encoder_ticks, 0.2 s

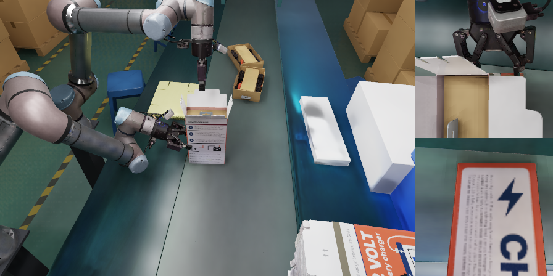R joints 131 -41 95 -203 -122 18, 607 210 111, 90 8 -42, -9 100 0, 69. L joints 83 -71 67 -90 -108 -14, 650 270 360, 4 -32 -95, -11 94 -32, 55. Camera 789 -594 961, -10 70 -71, 99 14 0
3535,1576,3130,-264,661,2253,69,2989,1240,2809,1022,816,1888,55

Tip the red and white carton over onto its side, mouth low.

3535,1576,3130,-264,661,2253,29,3027,1244,2827,979,774,1919,55
